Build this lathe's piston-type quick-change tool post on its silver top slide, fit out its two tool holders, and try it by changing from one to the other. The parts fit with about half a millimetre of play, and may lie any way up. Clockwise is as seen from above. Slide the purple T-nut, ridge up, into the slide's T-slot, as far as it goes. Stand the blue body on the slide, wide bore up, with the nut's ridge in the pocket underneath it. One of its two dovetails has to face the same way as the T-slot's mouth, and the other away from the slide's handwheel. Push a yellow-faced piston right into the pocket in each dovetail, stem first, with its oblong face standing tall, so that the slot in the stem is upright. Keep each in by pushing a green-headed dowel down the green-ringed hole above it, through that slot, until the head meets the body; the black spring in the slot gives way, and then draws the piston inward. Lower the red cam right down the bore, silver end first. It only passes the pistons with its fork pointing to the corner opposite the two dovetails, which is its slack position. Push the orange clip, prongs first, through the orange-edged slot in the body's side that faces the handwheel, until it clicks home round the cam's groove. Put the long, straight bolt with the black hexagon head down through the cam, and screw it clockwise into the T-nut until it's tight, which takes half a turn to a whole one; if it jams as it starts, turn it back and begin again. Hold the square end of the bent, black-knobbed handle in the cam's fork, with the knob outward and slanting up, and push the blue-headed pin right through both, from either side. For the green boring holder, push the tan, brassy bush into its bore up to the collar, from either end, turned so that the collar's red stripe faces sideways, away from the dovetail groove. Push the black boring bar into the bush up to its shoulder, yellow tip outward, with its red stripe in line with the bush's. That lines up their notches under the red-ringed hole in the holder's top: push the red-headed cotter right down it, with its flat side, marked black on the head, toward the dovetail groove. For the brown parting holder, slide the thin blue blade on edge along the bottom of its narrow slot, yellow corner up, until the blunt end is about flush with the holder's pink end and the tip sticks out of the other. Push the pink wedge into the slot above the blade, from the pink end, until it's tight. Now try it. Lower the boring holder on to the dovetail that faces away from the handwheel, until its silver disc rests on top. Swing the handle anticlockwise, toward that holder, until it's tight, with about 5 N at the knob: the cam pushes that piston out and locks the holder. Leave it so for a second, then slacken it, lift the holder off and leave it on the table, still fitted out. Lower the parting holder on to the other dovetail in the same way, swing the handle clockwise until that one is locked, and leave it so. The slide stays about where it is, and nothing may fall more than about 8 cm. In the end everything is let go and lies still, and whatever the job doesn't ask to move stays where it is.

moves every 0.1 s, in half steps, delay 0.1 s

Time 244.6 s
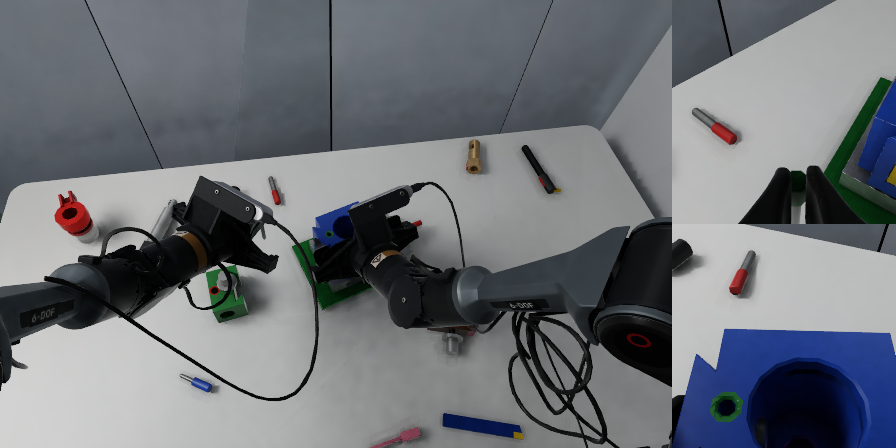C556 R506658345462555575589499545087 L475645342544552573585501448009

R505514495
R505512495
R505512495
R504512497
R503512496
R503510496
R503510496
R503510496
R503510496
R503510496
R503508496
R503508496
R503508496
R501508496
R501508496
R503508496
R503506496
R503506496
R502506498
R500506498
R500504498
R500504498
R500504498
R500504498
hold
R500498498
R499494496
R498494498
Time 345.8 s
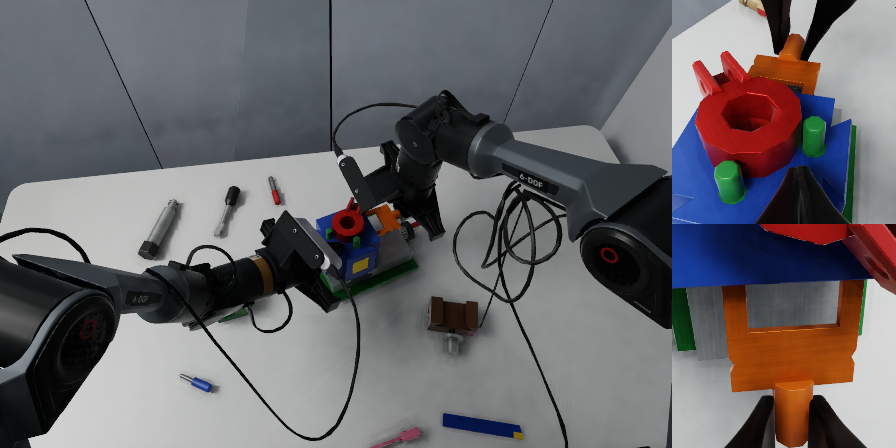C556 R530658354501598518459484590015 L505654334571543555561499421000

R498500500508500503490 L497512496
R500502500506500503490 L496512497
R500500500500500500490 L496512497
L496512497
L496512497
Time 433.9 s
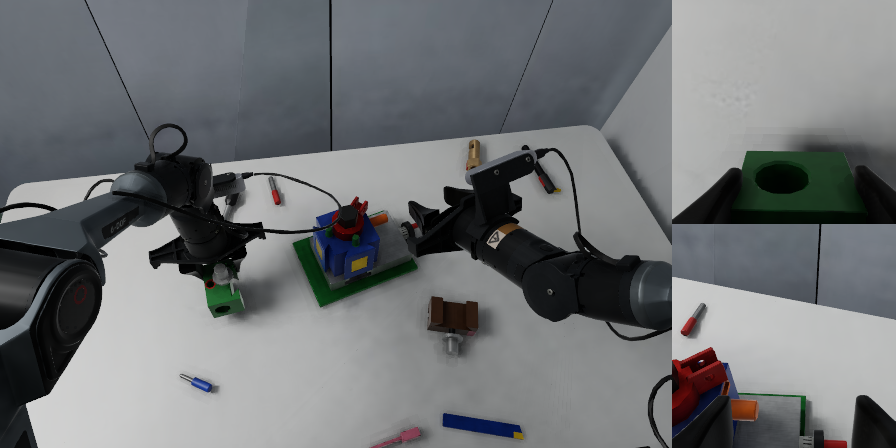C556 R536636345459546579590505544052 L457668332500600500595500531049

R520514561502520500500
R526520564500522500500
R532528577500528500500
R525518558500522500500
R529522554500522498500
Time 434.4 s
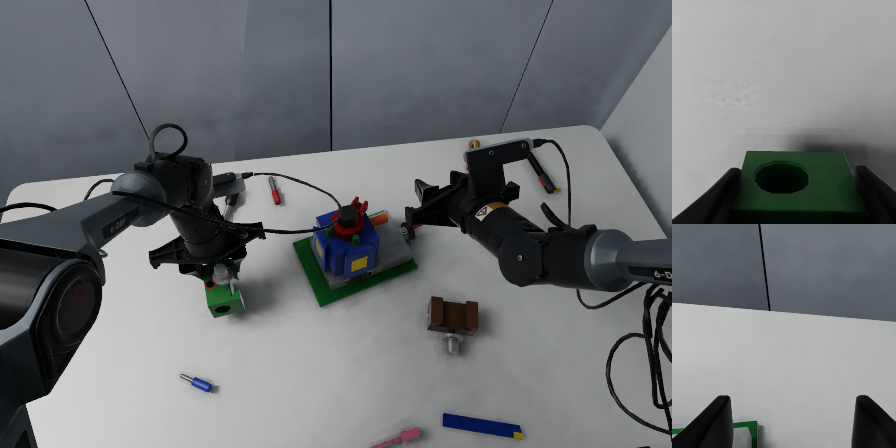C556 R541642358471547583595506530052 L457668332500600500595500531049

R535528559500522498500
R541536568500526498500
R532524549500520500500
R534526547500520498500
R540532550500522498500
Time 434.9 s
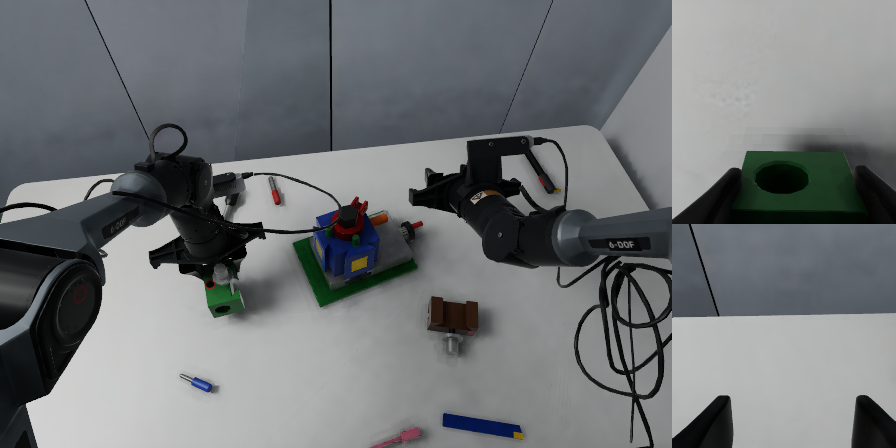C556 R547649368484550585599506515052 L457668332500600500595500531049

R547542557499526496500
R537530541498520498500
R539532538498520498500
R545538540499522496500
R551544543499524496500
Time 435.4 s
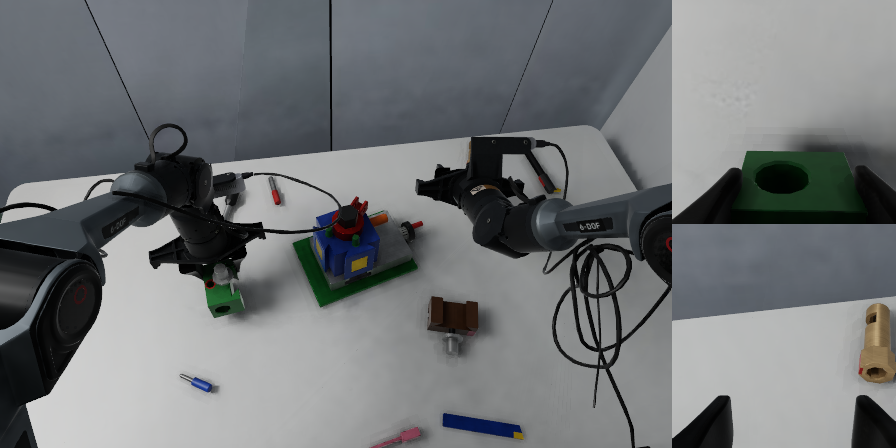C556 R555657376497552585600504502052 L457668332500600500595500531049

R540534534501520496500
R535528525501518496500
R531522522501514496500
R532522520500514498500
R528518518500512498500
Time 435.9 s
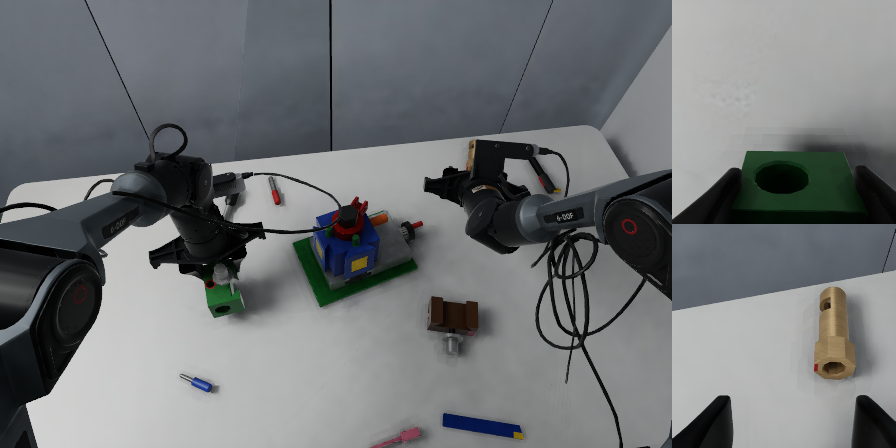C556 R562666381508554584599502489052 L457668332500600500595500531049

R522514515500510498500
R519510513500508498500
R517508512500508498500
R517508512500508498500
R517508512500508498500
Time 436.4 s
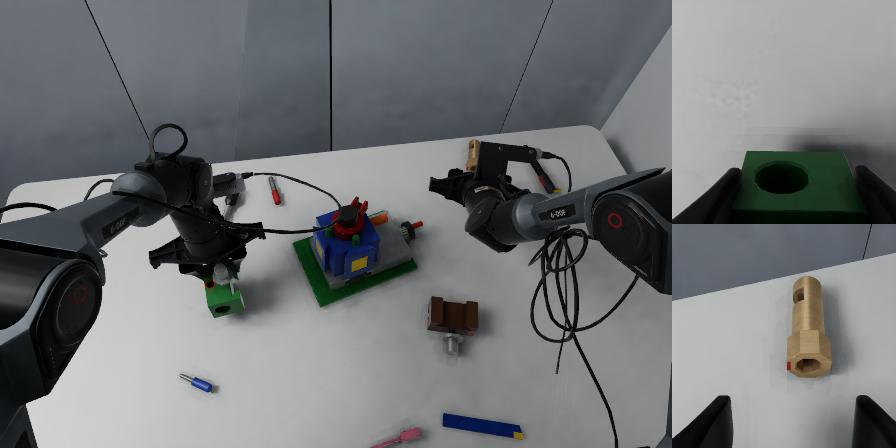C556 R566670383513555583599501484052 L457668332500600500595500531049

R517506510503508496500
R513502510502506498500
R507498507
R505496507
R503496504
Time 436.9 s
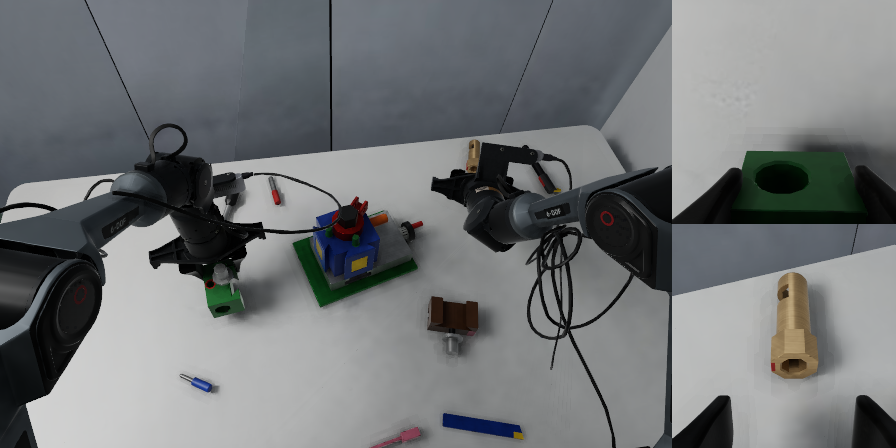C556 R568671384516555582598500481052 L457668332500600500595500531049

R503496504
R503496504
R503496504
R502496502
hold
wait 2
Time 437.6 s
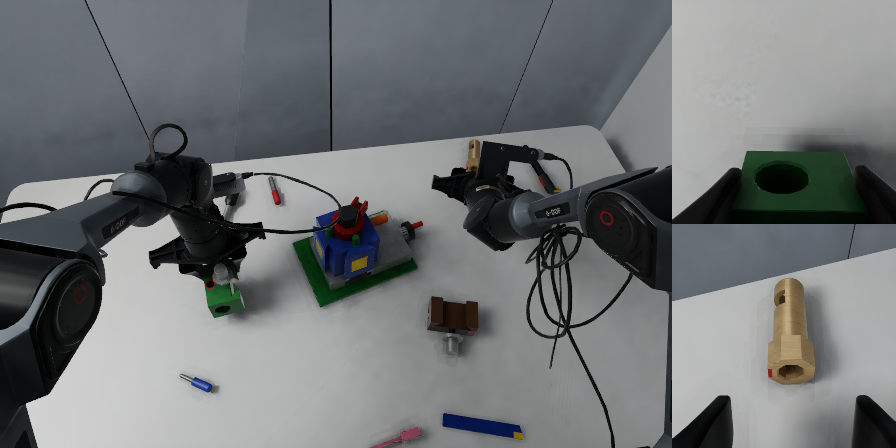C556 R568671384517554582598500480052 L457668332500600500595500531049

hold
R502512518500498500494
R506520531500498500494
R507526537
R504526531
R497524524496496499493
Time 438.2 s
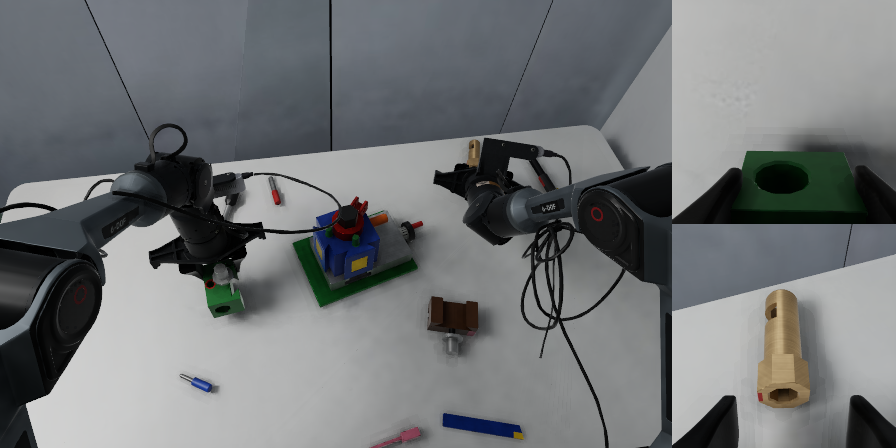C556 R570673389518553583598500478047 L457668332500600500595500531049

R493520519496494499493
R494518515496494499500
R496516512
R494516511
R494516513498494502500
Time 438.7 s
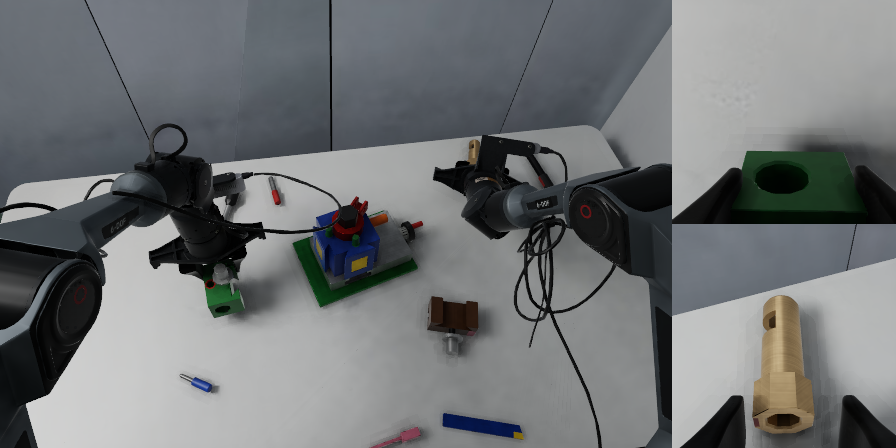C556 R571676393518553583598500478041 L457668332500600500595500531049

R493512509498494502500
R493512507
R493510505
R492508503
R492508501
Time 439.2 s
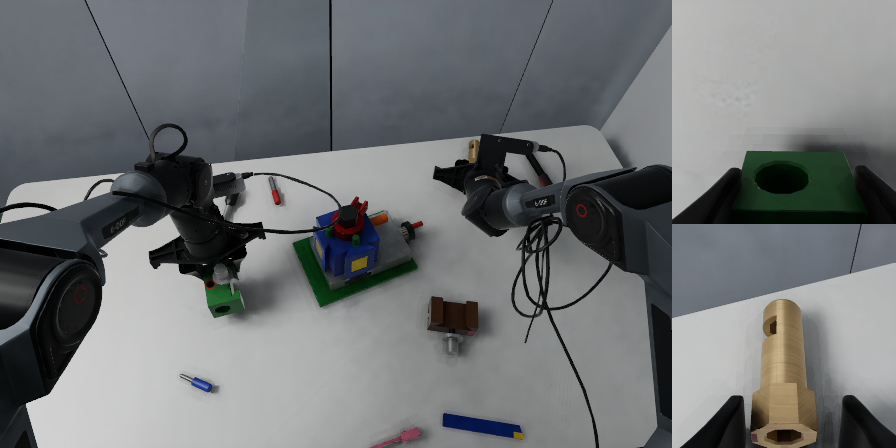C556 R571677395518553583598500479041 L457668332500600500595500531049

R492506499496496501460
R492506499496496501460
R492506497496496501474
R492506497498498502474
R492506497498498502474
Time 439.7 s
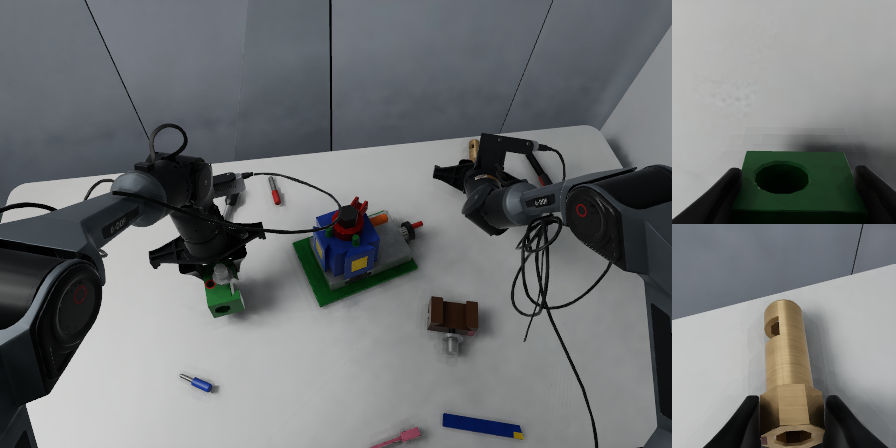C556 R571677396517553583598500479028 L457668332500600500595500531049

R494506497
R494506497
R497506496
R497506496
R499506496
R499506496
R498504498
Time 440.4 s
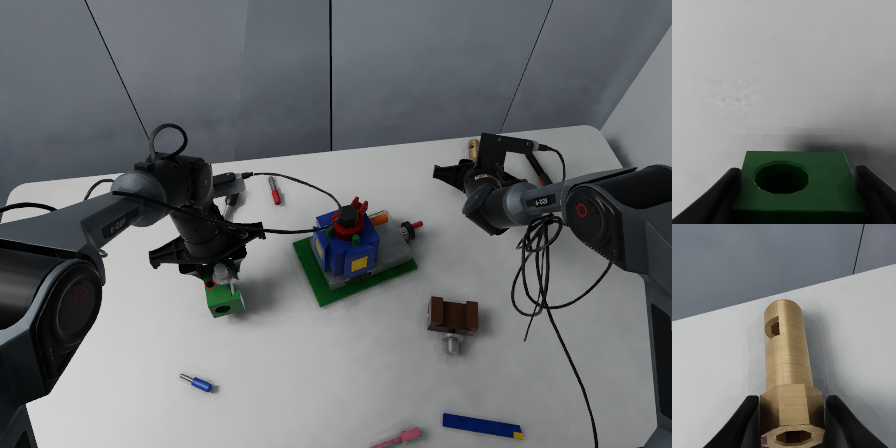C556 R571677396517553583598501479028 L457668332500600500595500531049

R498504498
R500504498
hold
R500494498
R500484498
R501464496
R501444496
R504448501
R505454507506502497490
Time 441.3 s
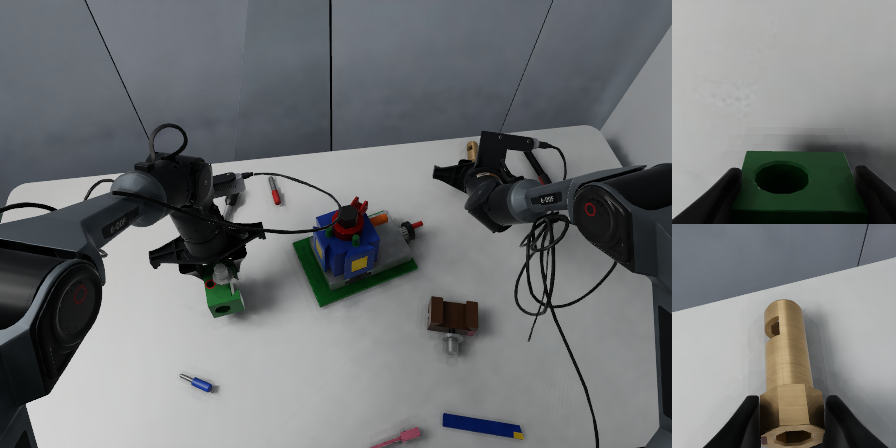C556 R570676394515557581598501481028 L457668332500600500595500531049

R507462509508502497490
R507466509508504497490
R507466511508504499490
R507466511510504499490
R505468511510504499490
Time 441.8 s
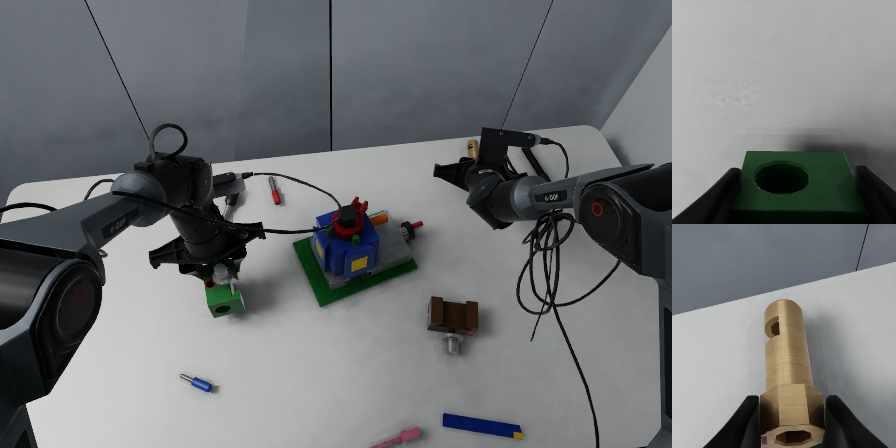C556 R570674394515558580598500482028 L457668332500600500595500531049

R505478509508504499490
R503486506506502499490
R503492504
R501494504
R499496504
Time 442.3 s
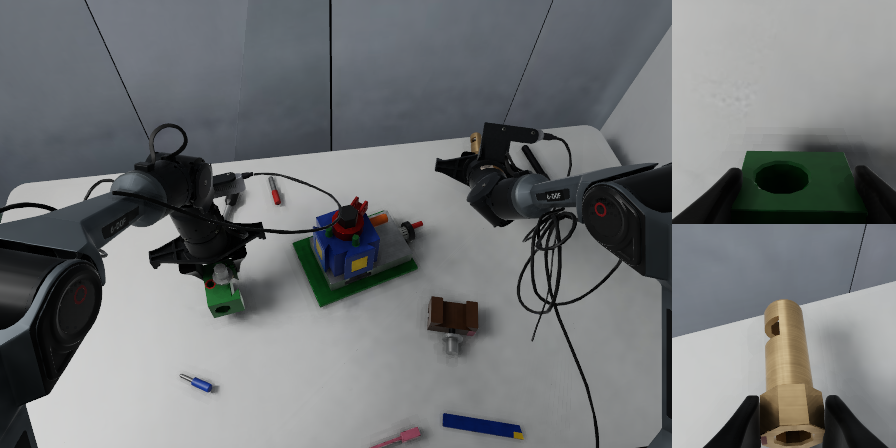C556 R571671395516555582598500481028 L457668332500600500595500531049

hold
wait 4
R483476494500494498490 L505490509504492497490
R465452487502490498490 L510478517507484493490
R452436482503486496490 L513470524511478489490
R445440473501482496490 L515464526512474487490
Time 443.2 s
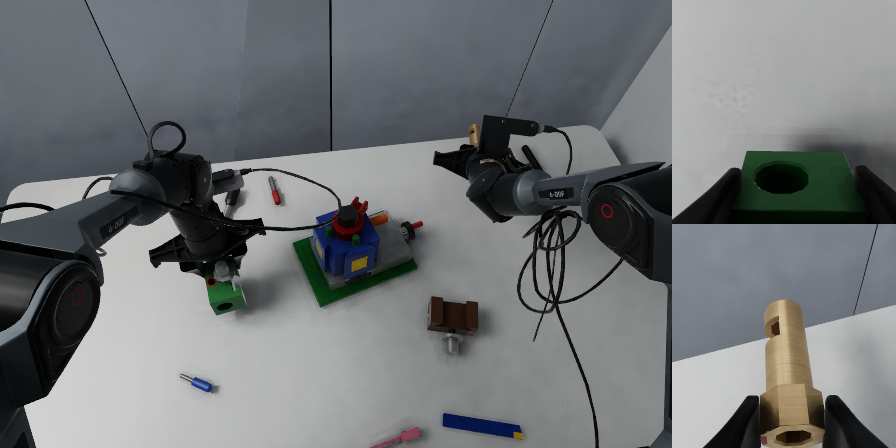C556 R568665395514552584599500483028 L458666333501600502594498535049

R444448466497480496490 L515464526512472487490
R444454462495480495490 L512464528512472485490
R441456460495480495490 L512464528514472486490
R439456456497478496490 L512462530514472486490
R439460456497478496490 L512462530514472486490
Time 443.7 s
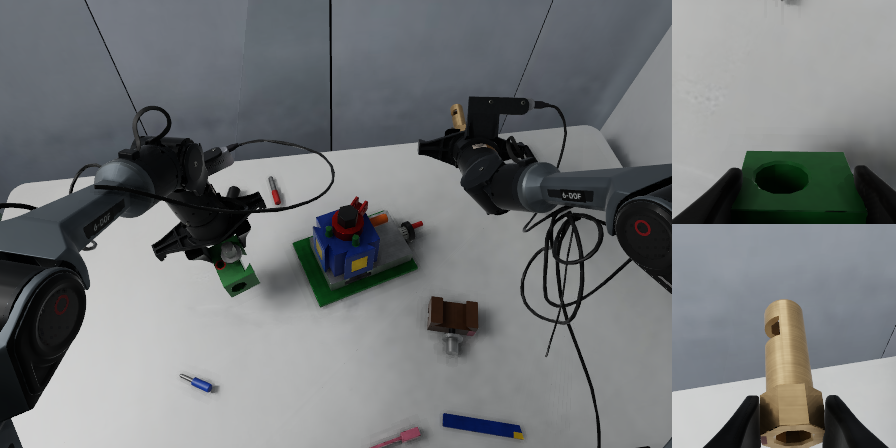C556 R557650391505548587600498495028 L461659337507599510586488550049

R440462452497476496490 L512460530512472483490
R438466447497476494490 L510460528512472483490
R439470445497476494490 L510460528512472483490
R437472441497476494490 L511458526510472483490
R438476437497474494490 L511458524508472483490
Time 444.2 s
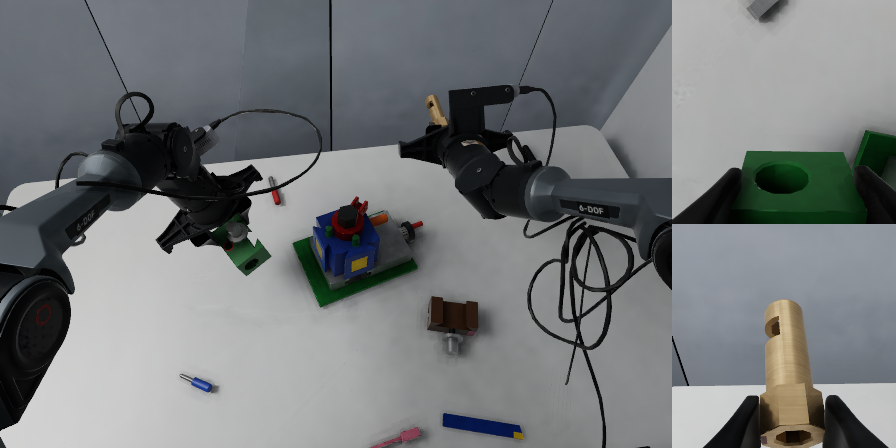C556 R545638383494546589599494510028 L464652342514597519574477564049

R438480435497474494490 L511458522508472483490
R438486431497474492490 L512458518506472483490
R439492427497472490490 L510458515506472483490
R439494427497472490490 L510460515506474483490
R442502424497472490490 L506472513504482486490
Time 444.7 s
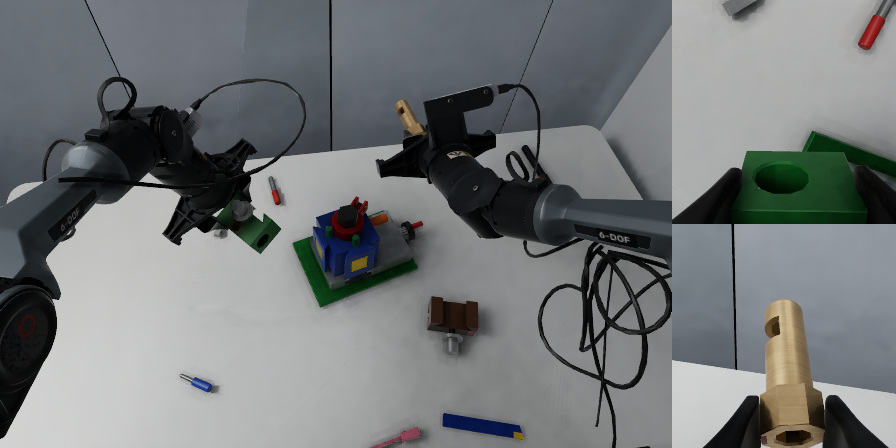C556 R532631371481544588596489526028 L466644345519595526559468574049

R442506422500472488490 L503484510503490492490
R444510420500472488490 L501492506503494496490
R446516420500472486490 L499496504
R448518420502472484490 L499496504
R452522423504474482490 L499498504
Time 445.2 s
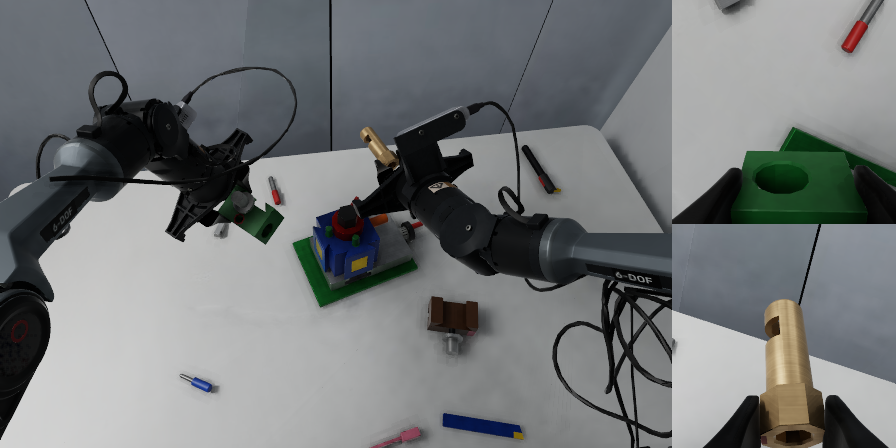C556 R521630356468545584589484542028 L467642346521594528553465577049

R454528423504474482490 L499498504
R455532425504474482490 L499498504
R457534426504474484490
R455538427506474485490
R453540429506474487490
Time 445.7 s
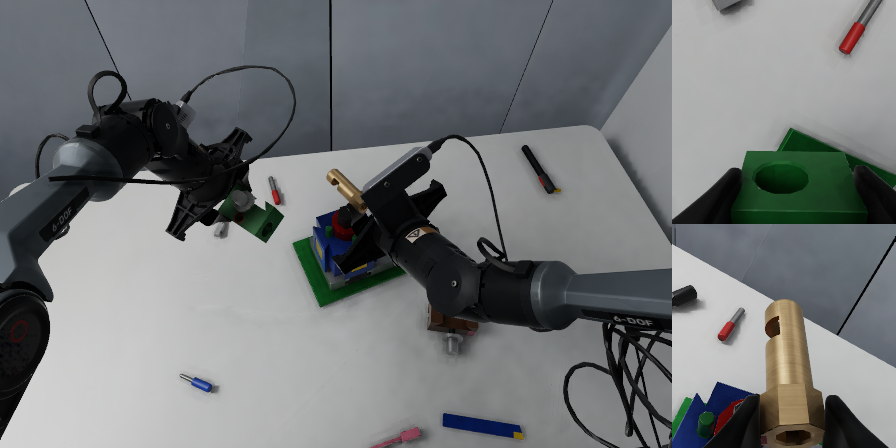C556 R511634341458545578578474557028 L467642346521594528552465578049

R454542433506474487490
R470540454502482488490
R470536466501486490490
R467530473501488492490
R465528475501488492490
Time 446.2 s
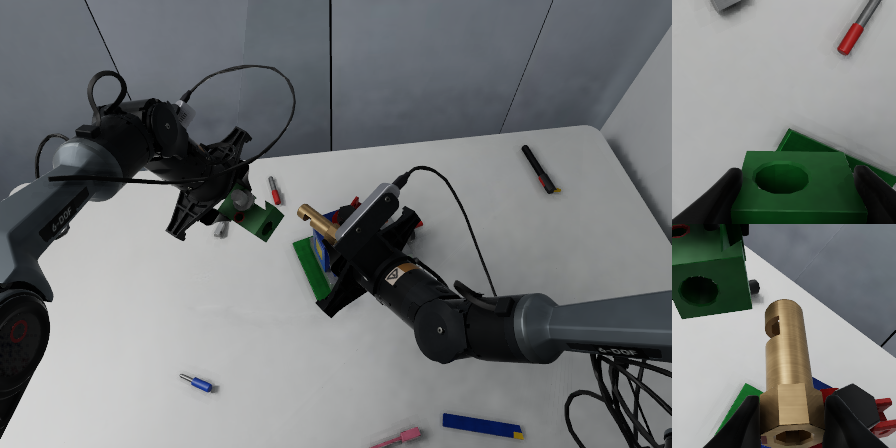C556 R502638330449545574567467566028 L467642347521593529552464578049

R467522477503488494490
R472518482503490494490
R476516487501492496490
R479516489501492496490
R481516489501492496490
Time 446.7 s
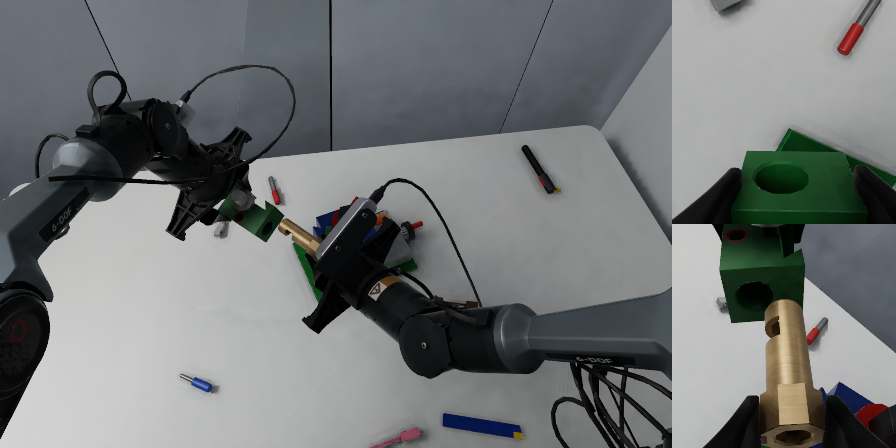C556 R496640327445544571562465570028 L467642347521593529552464578049

R485518490501494496490
R486518496
R488516502
R491514505
R496514501
